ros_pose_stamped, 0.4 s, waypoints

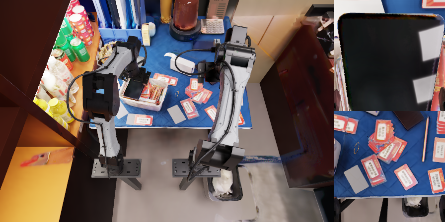R 268 -221 298, 45 0 -89, -2 -100 -1, 98. L 399 103 96, 13 -3 -99, -25 -97 -1, 97. Camera -174 -39 869, 47 -1 -88, 0 -100 1
right_pose: {position: {x: 0.2684, y: -0.2214, z: 0.2982}, orientation: {x: -0.973, y: 0.008, z: -0.231, w: 0.002}}
right_gripper: {position: 0.0982}
left_pose: {position: {x: 0.3991, y: 0.1029, z: 0.0955}, orientation: {x: 0.990, y: -0.125, z: 0.066, w: 0.006}}
left_gripper: {position: 0.0974}

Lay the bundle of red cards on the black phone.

right_pose: {position: {x: 0.2683, y: -0.2214, z: 0.2982}, orientation: {x: -0.973, y: 0.008, z: -0.231, w: 0.002}}
left_pose: {position: {x: 0.4144, y: 0.1317, z: 0.1444}, orientation: {x: 0.996, y: -0.048, z: 0.078, w: 0.003}}
left_gripper: {position: 0.0930}
